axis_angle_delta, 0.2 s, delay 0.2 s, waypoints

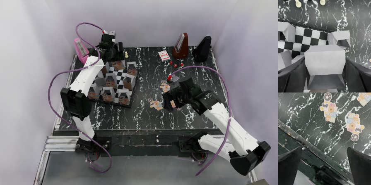R 195 -150 203, 45 45 -77, 57 -81 -14, 88. L 484 158 242, 73 -10 -67, -1 -99 14, 62. Camera -157 -3 956, 48 3 -88, 0 -100 -3

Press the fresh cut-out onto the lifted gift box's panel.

right position: 0.0 0.0 0.0; rotation: -0.91 -0.38 0.17 0.4; gripper: 8.9
left position: 4.0 2.0 -1.4; rotation: 0.44 -0.89 0.14 8.4; gripper: 5.8
